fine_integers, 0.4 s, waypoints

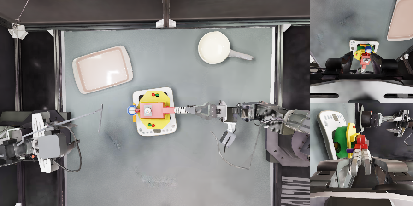R 111 -77 129, -2 99 -16, 1 16 99, 39. L 45 254 236, 7 -51 -86, 99 17 -2, 36. Camera 149 -1 773, -3 6 -100, 0 -100 -6
11095,-7664,12858,124,-23789,-20188,3856,4491,25437,23567,17343,20627,-4984,3616

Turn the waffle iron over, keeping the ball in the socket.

10953,-8102,12762,164,-23816,-20217,0,4468,25421,23575,17340,20618,-4992,3628
